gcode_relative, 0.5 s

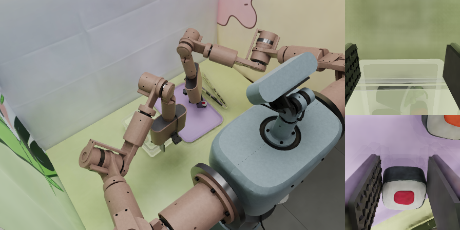R 469 -218 31, -18 -18 -97, 72 -69 0, 29. L 353 51 98, 0 1 -100, -7 100 1, 57. Camera -147 418 1180, 45 -35 -82, -61 -79 0

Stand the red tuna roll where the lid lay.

T1 G91 G1 X3.4 Y12.4 Z14.6 A-0.2 B-2.7 C-6.4 S22.5
